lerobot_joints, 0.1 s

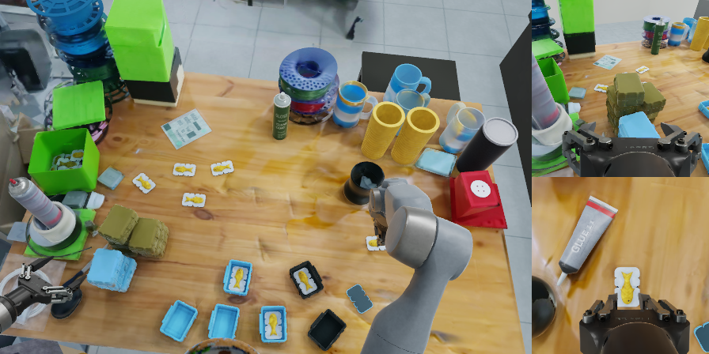R joints -118 -75 27 81 -115 -6 38, 519 -362 39, 1 -10 -99, -99 -15 0, 33. L joints 131 -52 -110 -122 -52 35 52, 292 454 223, 75 -31 -59, -37 -93 2, 103. Camera 42 -43 1233, 48 3 -88, 10 -99 2
{"right_j1.pos": -117.8, "right_j2.pos": -75.3, "right_j3.pos": 27.3, "right_j4.pos": 81.0, "right_j5.pos": -115.2, "right_j6.pos": -6.0, "right_j7.pos": 38.3, "right_grip.pos": 32, "left_j1.pos": 131.0, "left_j2.pos": -52.3, "left_j3.pos": -110.0, "left_j4.pos": -121.9, "left_j5.pos": -51.6, "left_j6.pos": 34.7, "left_j7.pos": 51.8, "left_grip.pos": 100}

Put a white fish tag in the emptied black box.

{"right_j1.pos": -118.7, "right_j2.pos": -73.9, "right_j3.pos": 29.0, "right_j4.pos": 80.7, "right_j5.pos": -116.9, "right_j6.pos": -4.5, "right_j7.pos": 38.1, "right_grip.pos": 33, "left_j1.pos": 131.0, "left_j2.pos": -52.3, "left_j3.pos": -110.0, "left_j4.pos": -121.9, "left_j5.pos": -51.6, "left_j6.pos": 34.7, "left_j7.pos": 51.8, "left_grip.pos": 100}
